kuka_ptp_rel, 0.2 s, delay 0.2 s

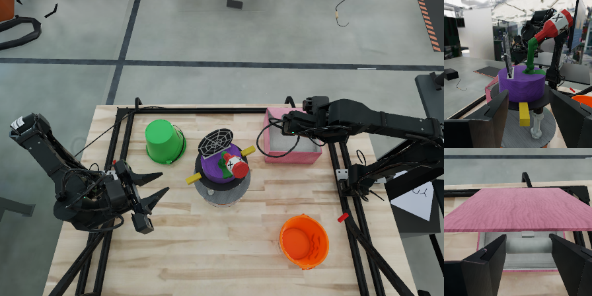R joints -12 77 77 -83 38 77, 153 -257 255, 63 -3 -78, -5 -100 0, 40. L joints -46 58 40 19 -74 0, -68 166 344, 45 -89 0, -89 -45 0, 39. Camera -254 5 919, 44 1 -90, -1 -100 -2

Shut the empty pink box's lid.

R: PTP_REL {A1 1.90, A2 -0.25, A3 -2.21, A4 0.39, A5 -0.20, A6 2.38}
R: GRIP(0.0)
L: GRIP(39.5)
